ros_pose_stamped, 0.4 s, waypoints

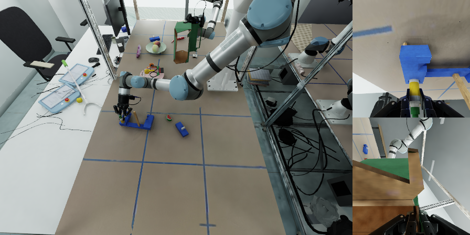R 349 -277 377, 56 80 23, -1 -27 96, 4. L 786 510 81, 12 70 -70, -98 18 1, 26. Camera 388 1115 996, 1 -56 -83, -100 -3 1
right_pose: {position: {x: 0.3489, y: -0.2772, z: 0.3772}, orientation: {x: 0.231, y: 0.577, z: 0.763, w: 0.179}}
right_gripper: {position: 0.0041}
left_pose: {position: {x: 0.7865, y: 0.5102, z: 0.0809}, orientation: {x: -0.591, y: 0.709, z: 0.248, w: 0.293}}
left_gripper: {position: 0.0256}

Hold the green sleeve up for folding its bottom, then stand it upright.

right_pose: {position: {x: 0.3466, y: -0.3105, z: 0.4007}, orientation: {x: 0.193, y: 0.547, z: 0.784, w: 0.221}}
right_gripper: {position: 0.0000}
left_pose: {position: {x: 0.7866, y: 0.5103, z: 0.0809}, orientation: {x: -0.591, y: 0.709, z: 0.248, w: 0.293}}
left_gripper: {position: 0.0000}
